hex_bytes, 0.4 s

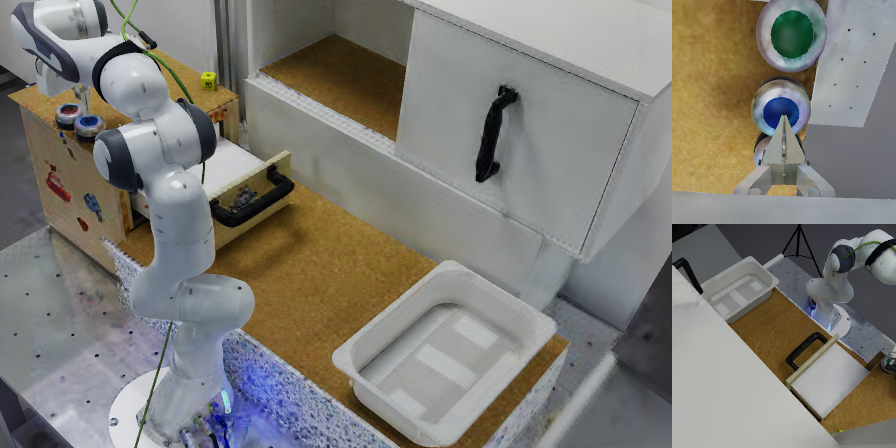R -537 989 1499, -1 100 -2, -57 -2 -82, 0. Camera 1284, 3 66 75, 100 -5 0

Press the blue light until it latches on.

806800886800800800FFF
